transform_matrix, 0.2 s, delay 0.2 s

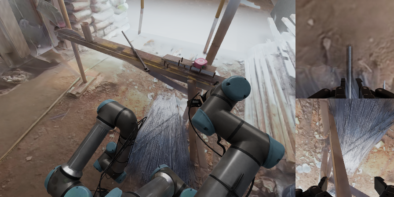R 378 -304 731, 50 0 -87, -2 100 -1, 87. L 339 175 25, 4 -5 -100, 77 64 0, 22. Camera -88 -45 1284, 67 0 -74, 2 -100 2
right matrix: -0.866 -0.019 0.499 0.378 -0.021 1.000 0.002 -0.304 -0.499 -0.008 -0.867 0.731; gripper: 0.087
left matrix: -0.636 0.771 0.037 0.339 0.770 0.637 -0.047 0.175 -0.060 -0.001 -0.998 0.025; gripper: 0.022

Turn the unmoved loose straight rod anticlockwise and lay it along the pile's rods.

left matrix: -0.636 0.771 0.036 0.340 0.770 0.637 -0.048 0.175 -0.060 -0.002 -0.998 0.033
